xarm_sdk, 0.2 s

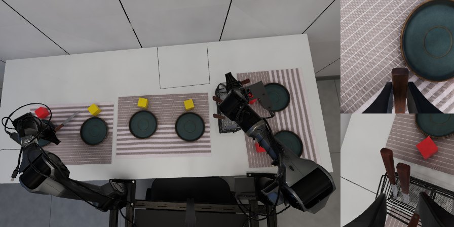R 366 -205 214, 41 -30 -86, -89 -34 -30, 34. L 264 624 90, -7 27 -96, 66 74 15, 15. Camera 146 -9 979, 20 8 -98, -5 -99 -9
right.set_servo_cartesian([365.9, -205.2, 214.4, -160.5, -23.9, -77.2])
right.set_gripper_position(293)
left.set_servo_cartesian([263.9, 624.5, 90.3, 171.0, -13.3, 140.4])
left.set_gripper_position(129)

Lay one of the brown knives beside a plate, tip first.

right.set_servo_cartesian([365.9, -205.2, 214.3, -160.4, -23.8, -77.2])
right.set_gripper_position(288)
left.set_servo_cartesian([263.0, 623.7, 90.7, 171.7, -13.5, 140.3])
left.set_gripper_position(86)
